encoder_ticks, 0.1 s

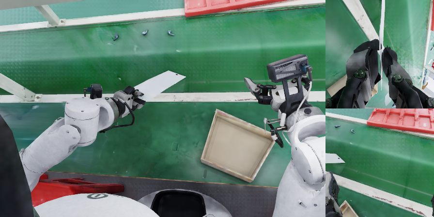R joints -86 -75 120 -128 -48 -27 60, 457 -329 300, 93 29 -24, 31 -95 2, 120. L joints 50 -62 -42 -120 -95 52 70, 442 45 194, 62 -28 -73, 68 -29 68, 1. Camera 140 -201 856, 35 23 -91, 8 -97 -21
1068,1198,3414,589,1506,1738,2726,120,2612,1341,1575,681,963,2642,2840,1

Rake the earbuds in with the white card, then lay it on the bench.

1068,1198,3414,589,1506,1738,2726,120,2609,1389,1601,635,941,2612,2850,0
